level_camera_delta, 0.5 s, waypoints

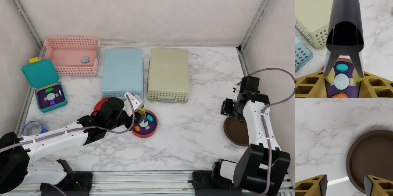R 370 842 430, 9 94 32, 97 0 -26, 46. L -18 804 416, 65 52 56, 66 -4 -75, 30. Camera 969, 1 86 51, 100 -1 0

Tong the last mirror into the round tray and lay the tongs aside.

R500500500500500500499 L415534459436460516501
